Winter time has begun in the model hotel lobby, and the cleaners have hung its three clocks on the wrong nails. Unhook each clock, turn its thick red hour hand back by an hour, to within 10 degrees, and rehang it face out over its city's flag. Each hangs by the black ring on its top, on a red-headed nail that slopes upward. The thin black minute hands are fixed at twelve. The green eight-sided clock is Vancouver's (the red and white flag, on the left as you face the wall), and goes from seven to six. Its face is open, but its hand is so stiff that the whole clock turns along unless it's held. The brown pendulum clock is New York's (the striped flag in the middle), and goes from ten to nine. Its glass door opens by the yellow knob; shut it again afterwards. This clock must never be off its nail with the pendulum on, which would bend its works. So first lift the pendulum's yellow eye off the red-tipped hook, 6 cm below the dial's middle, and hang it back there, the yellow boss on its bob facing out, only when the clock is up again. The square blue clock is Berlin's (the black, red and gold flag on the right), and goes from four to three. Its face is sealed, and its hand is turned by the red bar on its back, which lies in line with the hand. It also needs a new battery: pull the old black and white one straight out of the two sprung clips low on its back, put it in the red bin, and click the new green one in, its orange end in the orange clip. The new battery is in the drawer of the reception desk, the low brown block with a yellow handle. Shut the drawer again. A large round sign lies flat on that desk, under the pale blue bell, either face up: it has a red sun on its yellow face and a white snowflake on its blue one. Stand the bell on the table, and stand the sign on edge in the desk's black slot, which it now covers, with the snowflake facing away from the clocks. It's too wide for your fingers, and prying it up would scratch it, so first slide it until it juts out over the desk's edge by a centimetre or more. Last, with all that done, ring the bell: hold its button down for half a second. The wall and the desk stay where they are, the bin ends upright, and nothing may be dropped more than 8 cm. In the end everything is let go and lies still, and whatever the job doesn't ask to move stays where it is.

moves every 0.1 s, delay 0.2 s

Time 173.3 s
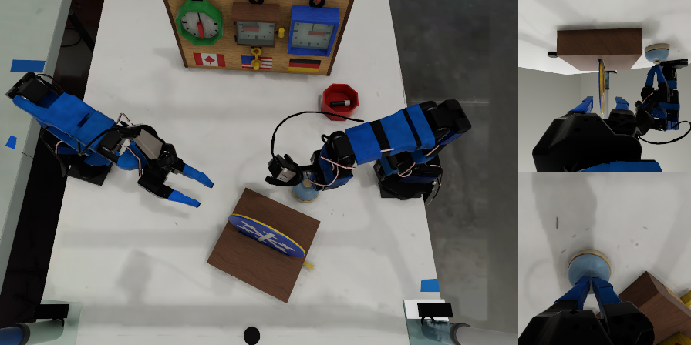C568 R529646299493600497475501597006 L478627289582536456454498411029

R505472498494498521514
R500489499498499508500
R498493499499499504500
R497492499499500505500
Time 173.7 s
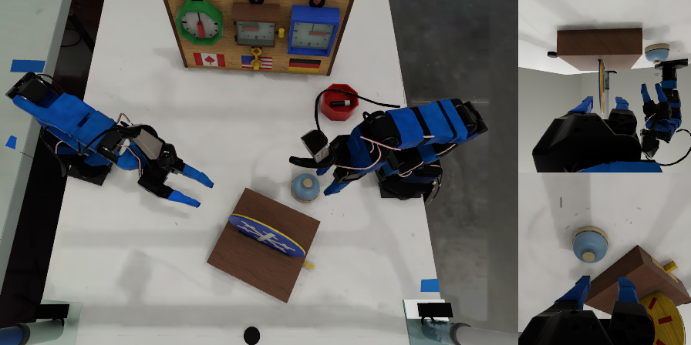C568 R530635298468594490473501596029 L478627289582536456454498411029

R497492499499500505500
R497492499499499505500
R498494499499499503500
R498495499
R498496499
hold
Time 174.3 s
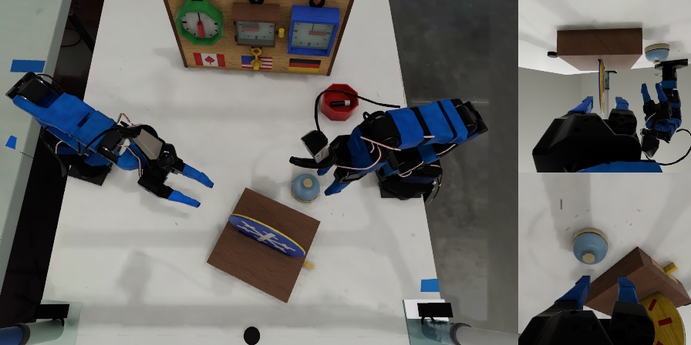C568 R530635298468594490473501596029 L478627289582536456454498411029

hold
hold
hold
hold
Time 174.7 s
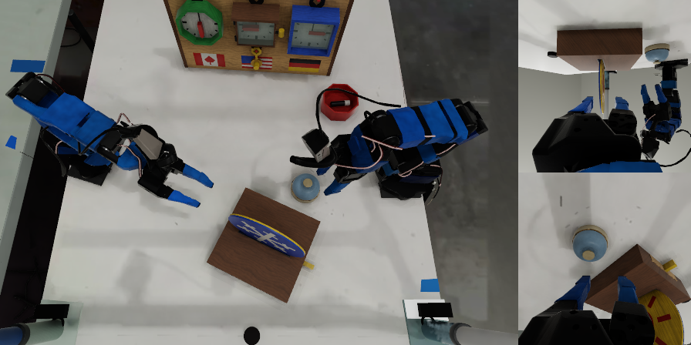C568 R529634298467594490473501596029 L478627289582536456454498411029

hold
hold
hold
hold
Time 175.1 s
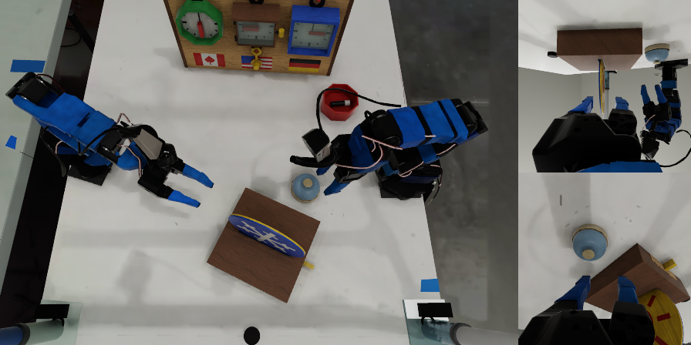C568 R529634298467594490473501596029 L478627289582536456454498411029

hold
hold
hold
hold
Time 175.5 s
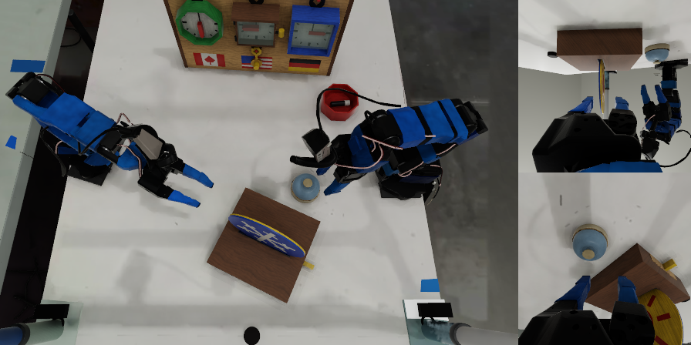C568 R529634298467594490473501596029 L478627289582536456454498411029

done
